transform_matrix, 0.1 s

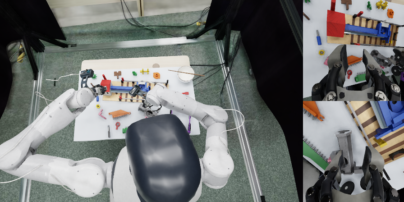R 404 25 108, 20 26 -95, 79 -61 0, 38. L 458 260 225, 55 -30 -78, 0 -93 36, 29. Camera 9 16 1235, 33 -2 -94, -5 -100 0
right matrix: 0.577 0.793 0.197 0.404 0.751 -0.609 0.256 0.025 0.323 0.000 -0.946 0.108; gripper: 0.038
left matrix: 0.834 0.002 0.552 0.458 0.200 -0.933 -0.299 0.260 0.515 0.359 -0.778 0.225; gripper: 0.029

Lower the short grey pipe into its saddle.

right matrix: 0.534 0.828 0.173 0.390 0.796 -0.561 0.226 0.032 0.284 0.017 -0.959 0.107; gripper: 0.039
left matrix: 0.834 0.001 0.552 0.458 0.199 -0.933 -0.299 0.260 0.515 0.359 -0.778 0.225; gripper: 0.028
